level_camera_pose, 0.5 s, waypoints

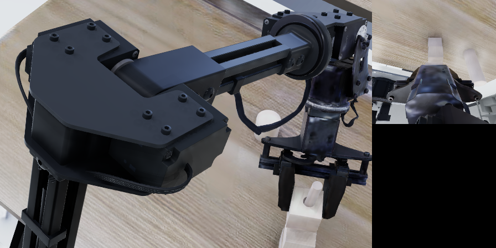R 114 485 258, -11 83 -55, 98 -1 -20, 29. Camera 584, 0 81 58, 100 0 0
R529621314489583445598499480029

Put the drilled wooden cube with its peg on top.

R529624313488582444598500479000
